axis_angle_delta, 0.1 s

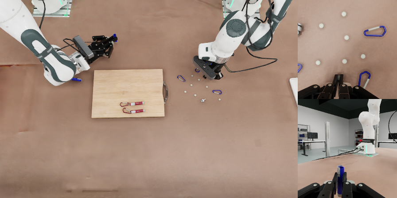R 256 -147 86, -63 77 1, 77 63 -1, 13. L 411 300 14, 7 -8 -99, -77 -64 0, 7. Camera 872 23 1030, -32 0 -95, -1 100 0

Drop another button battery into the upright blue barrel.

right position: 0.0 0.0 0.0; gripper: 0.0
left position: -0.7 -1.3 5.2; rotation: 0.48 0.86 0.16 0.7; gripper: 0.0
